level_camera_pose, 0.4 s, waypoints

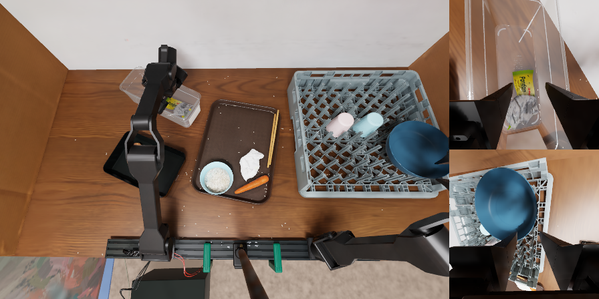R 587 584 146, 6 96 29, 0 29 -96, 40. L -242 711 500, -27 90 35, 53 -17 83, 55. Camera 798, -2 94 35, 100 2 0
R647646287506596529500529404040 L439678375473590535553483583055

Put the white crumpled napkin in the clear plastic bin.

L439665374485588546563473573057
